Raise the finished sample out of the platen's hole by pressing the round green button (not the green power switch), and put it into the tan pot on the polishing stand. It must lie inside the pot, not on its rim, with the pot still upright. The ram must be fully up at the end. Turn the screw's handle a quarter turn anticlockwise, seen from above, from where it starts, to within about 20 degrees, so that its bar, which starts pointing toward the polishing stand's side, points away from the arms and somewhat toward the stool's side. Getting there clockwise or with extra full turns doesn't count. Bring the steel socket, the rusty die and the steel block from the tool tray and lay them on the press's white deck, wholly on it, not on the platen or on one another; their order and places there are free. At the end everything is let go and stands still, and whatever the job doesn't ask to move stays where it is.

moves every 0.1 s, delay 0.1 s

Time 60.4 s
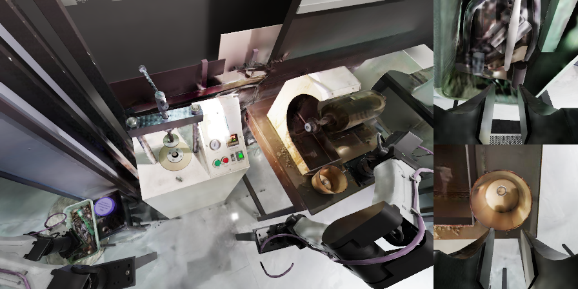C563 R637651301550584520538499407034 L366767239505600509567490574028

L521513500501501494500
L520513500501501494500
L519512501501501494500
L519512501501501494500
L519510500500501495500
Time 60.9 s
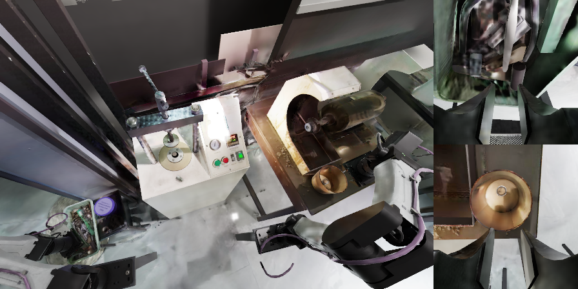C563 R637651301550584520538499407034 L367769239506599509567489573028

L514505500500501496500
L506502500
hold
hold
hold
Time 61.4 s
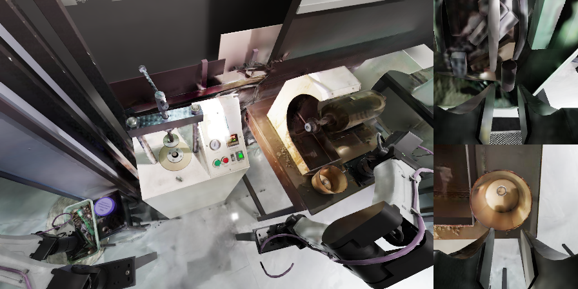C563 R637651301550584520538499407034 L371771239510599509567486573028

hold
L500501500
L501503501
L502505501500501500500
L502507502
L501508503500502500500
L500508503
L499507502
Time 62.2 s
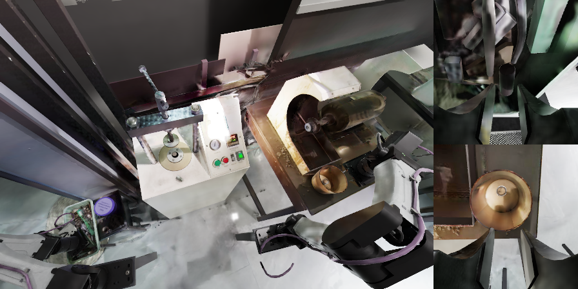C563 R637651301550584520538499407034 L372773239511599509568486572028

L499505502
L499503501
L499501501
hold
hold
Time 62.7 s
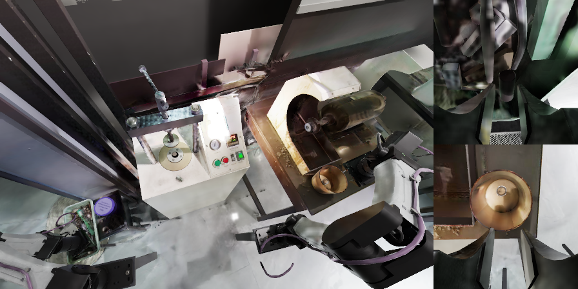C563 R637651301550584520538499407034 L372775240511599509568486572028

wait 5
L499500501500501500472
L499500501500500500472
L499500500500500500482
L499500500500500500482
L499500500500500500482
hold
hold
hold
hold
L495497501500500501490
L490494502500500502490
L489489502501500503490
L487485503501499504490
L486479502501499504490
L483473502501499505490
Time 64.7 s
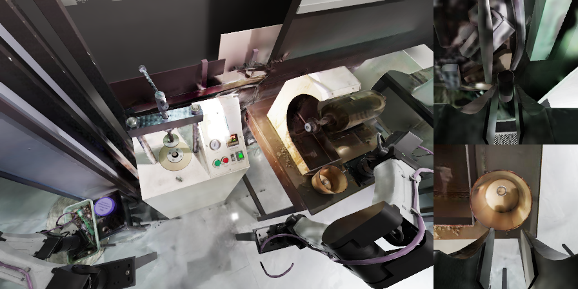C563 R637651301550584520538499407034 L372774240511599509568486572019

L482467501501498505490
L483465500501498505490
L485460500501499505490
L488457499501499505490
L493444502500507505490
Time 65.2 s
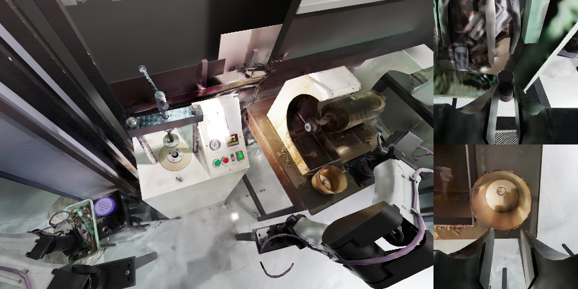C563 R637651301550584520538499407034 L370765241508599510569487572019

L498433506498514506490
L502420510497522506490
L505413513495527506490
L511411511494531505490
L519411507492533504490
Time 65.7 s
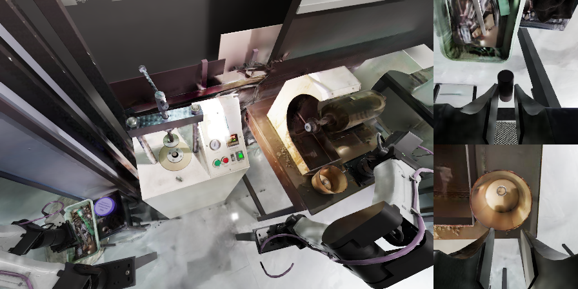C563 R637651301550584520538499407034 L372741245505599510581490558019

L531415505492538503490
L542418503491541502490
L553424502491545501490
L558428501491547501490
L565435500492550501490
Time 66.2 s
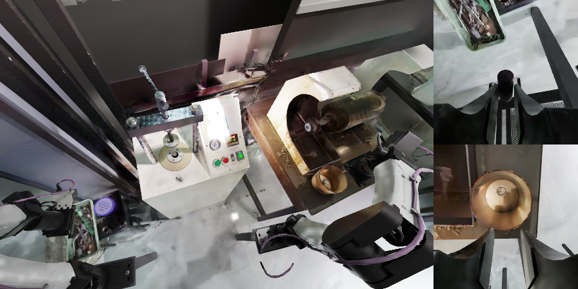C563 R637651301550584520538499407034 L384705256500600506600500505019

L569441499492551501490
L572446496491551501490
L571449495491550501490
L567451499492549502490
L562451509495549503490
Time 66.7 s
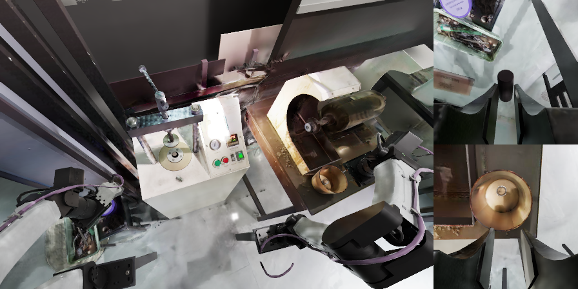C563 R637651301550584520538499407034 L414683262502600503577500436019

L560457522498548504490
L559465529499548504490
L558478537499548504490
L556488545499549504490
L556494551501550504490
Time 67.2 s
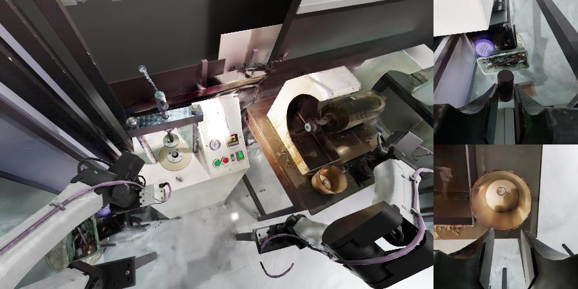C563 R637651301550584520538499407034 L443671274502600498518498402019

L556495556503551503490
L550497551503546502490
L542498546503542502490
L526506532503531503490
L514514521502523503490
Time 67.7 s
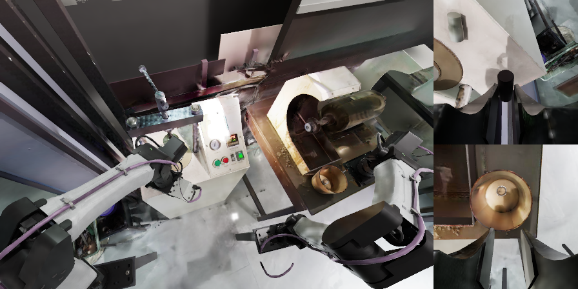C563 R637651301550584520538499407034 L466672293502600498461498408019

L504518512502514503490
L502519512504508502490
L501516512506504500490
L499516509505503501490
L498513507504502501490
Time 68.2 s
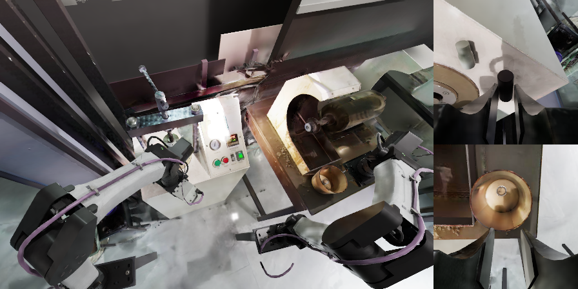C563 R637651301550584520538499407034 L468679295501600495448496414019

L498510507504502501490
L497506506504501501490
L497503505504501502490
L496502505504501502490
L496502504503501502490
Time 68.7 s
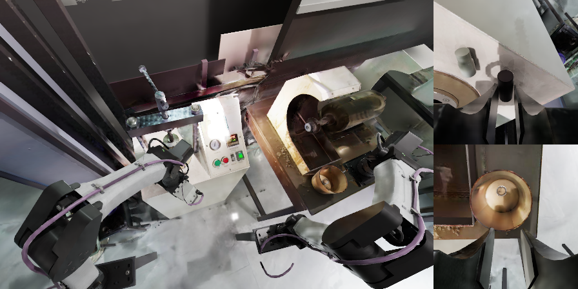C563 R637651301550584520538499407034 L469682296501600496448497415019

L496502504503501502490
L496501504503501502490
L497501503
L498500502
L500499502
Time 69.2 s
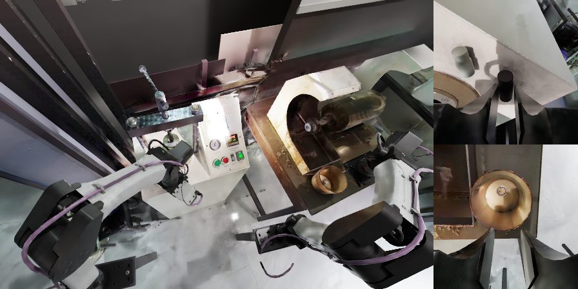C563 R637651301550584520538499407034 L468683297499600498447498415019

L501498501
L501498501
L501498500
L501498500
L501498500
L501498500
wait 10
L501498500500499499514
L500498500500499499512
L500499500500499499511
